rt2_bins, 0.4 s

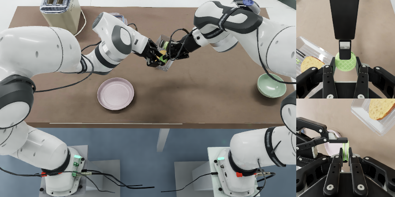R 414 -75 163, -5 70 -71, 5 -71 -71, 14. L 412 -54 151, 5 -70 -71, -100 -7 0, 43. Camera -167 9 911, 45 0 -89, 1 -100 1

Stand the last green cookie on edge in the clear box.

0 128 128 128 128 128 128 216 127 131 131 128 128 128 93
